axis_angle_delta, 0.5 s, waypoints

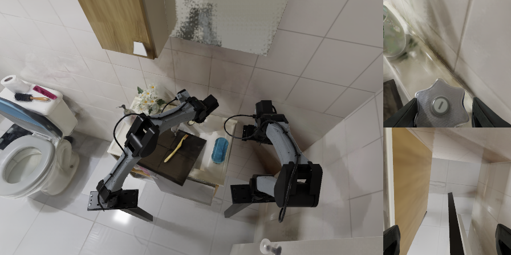R 225 -324 102, 21 -4 -98, -20 -98 0, 84. L 409 1 98, 67 41 -62, 54 -84 2, 49. Camera -170 -29 965, 47 -1 -88, -4 -100 -1

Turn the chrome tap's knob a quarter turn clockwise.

right position: 0.0 0.0 0.0; gripper: 8.5
left position: 0.1 0.4 -0.9; rotation: 0.52 0.76 -0.40 1.9; gripper: 0.0
